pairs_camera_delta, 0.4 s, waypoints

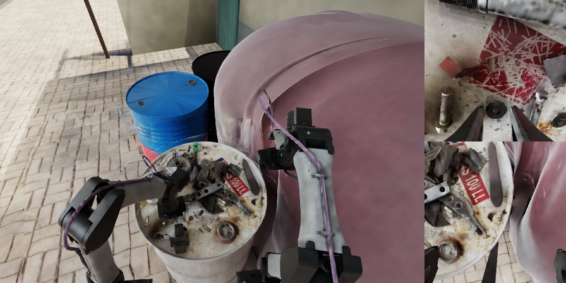R 207 73 671, -4 31 95, 100 -6 6, 89. L -152 305 840, 2 68 73, 96 -21 16, 22. Camera 834, -2 -70 -72

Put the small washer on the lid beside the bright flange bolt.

R: position x=+0 y=+0 z=+0 grip=+1 | L: position x=-4 y=-3 z=-9 rotation rx=+0.3 ry=-0.1 rz=+1.4 grip=+11
